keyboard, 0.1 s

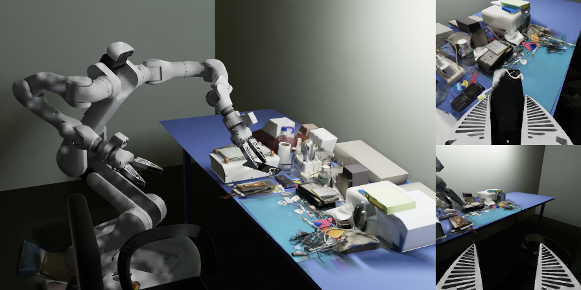R -255 707 1582, 86 37 -35, -37 0 -93, 119. L 172 710 1726, 52 78 -35, -55 -1 -84, 67. Camera 841, 0 34 94, 100 0 0

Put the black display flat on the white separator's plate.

R> x1 L> a1 r2 w17 q3 x5
